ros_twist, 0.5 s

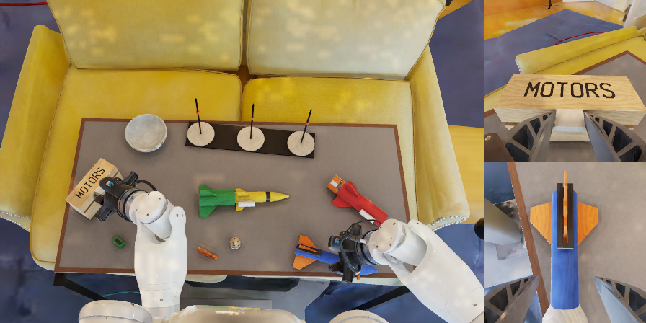R 255 -251 270, 9 32 -94, 97 -22 2, 53. L 397 386 305, 41 71 -58, 87 -50 -1, 26. Camera -14 3 1459, 41 0 -91, 5 -100 2

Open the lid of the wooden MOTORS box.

right_twist: {linear: {x: 0.000, y: 0.000, z: 0.000}, angular: {x: 0.00, y: 0.00, z: 0.00}}
right_gripper: {position: 0.052}
left_twist: {linear: {x: 0.038, y: 0.064, z: 0.054}, angular: {x: 0.00, y: 0.00, z: 0.00}}
left_gripper: {position: 0.024}
